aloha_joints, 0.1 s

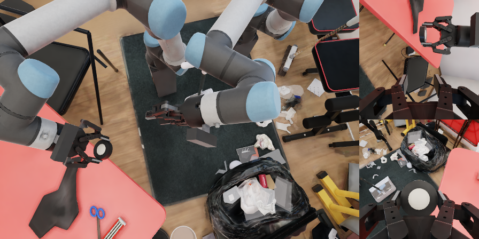R joints -241 -78 64 -57 -58 -118, 474 -549 902, 34 49 -80, 79 -61 -4, 56. L joints -230 -63 47 -108 -135 -38, 460 -352 1000, -28 -75 -60, -28 -53 80, 45. Camera 604 -340 1583, -20 7 -98, 33 95 0
[-4.011, -1.092, 0.829, -1.891, -2.350, -0.670, 0.53, -4.207, -1.370, 1.111, -0.989, -1.004, -2.059, 0.66]

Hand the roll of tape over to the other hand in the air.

[-4.070, -1.029, 0.848, -2.099, -2.347, -0.817, 0.53, -4.263, -1.400, 1.091, -0.758, -0.980, -2.357, 0.41]
